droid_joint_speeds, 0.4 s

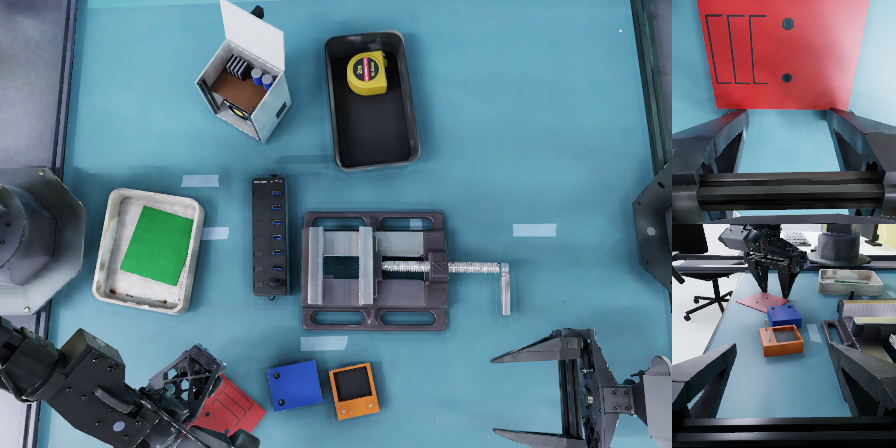R joints 65 24 57 66 -84 -9, -200 -169 109, 1 100 -3, 100 -1 1, 70. L joints -41 12 34 1 43 -4, -211 223 13, 1 1 -100, -79 61 0, 57. Camera -152 4 806, 22 3 -98, 0 -100 -3

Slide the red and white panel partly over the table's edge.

[0.00, 0.00, 0.00, 0.00, 0.00, 0.00, 0.00, 0.00, 0.14, -0.26, 0.01, 0.11, -0.14, 0.17]
